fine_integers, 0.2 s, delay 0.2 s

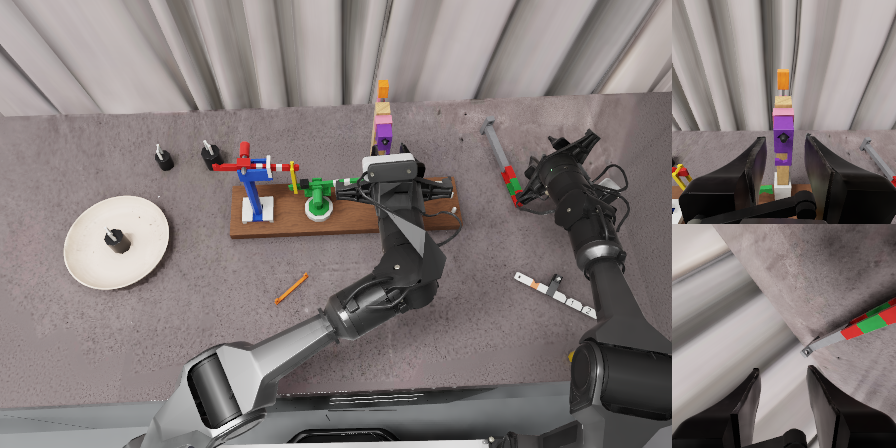R 498 -387 133, 85 -13 -51, -35 58 -73, 38. L 408 -80 266, 97 1 -26, 1 -100 0, 33. Camera 2 9 852, 45 -1 -89, -3 -100 0
49820,-38679,13273,-9146,19859,-6911,3846,40790,-7985,26558,-24863,-95,-19038,3253

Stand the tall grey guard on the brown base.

49749,-38277,10926,-6286,21584,-3549,3813,40793,-7960,26556,-24874,-114,-19016,3319
